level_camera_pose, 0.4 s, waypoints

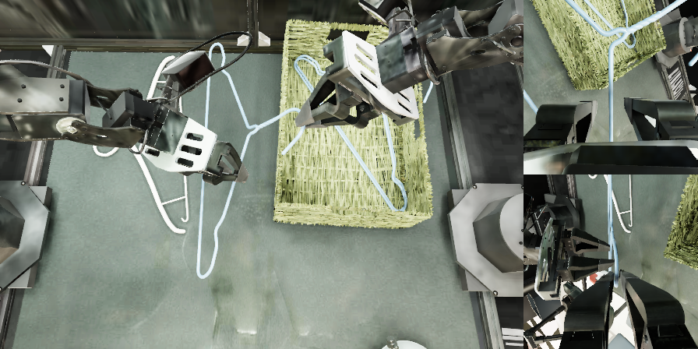R 57 406 212, -69 72 0, 72 69 2, 3. L -37 488 173, 70 72 -1, 65 -64 -41, 28. Camera 710, 1 94 33, 100 -1 0
R514602303431572500572569502003 L491622293570572499565436459028

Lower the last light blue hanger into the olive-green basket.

R518599307436576497576565505000 L485621295567575500570438464028
